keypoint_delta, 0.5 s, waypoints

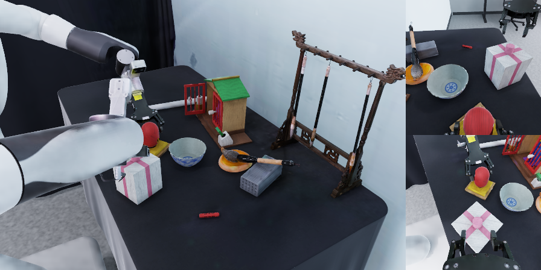R -172 469 649, -5 64 77, 100 0 6, 46. L -169 554 888, 36 61 -70, -89 0 -46, 68. Camera 621, 0 54 84, 100 0 0

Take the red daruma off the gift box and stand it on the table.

R500500500495501499504500501 L501502498516501508483501491
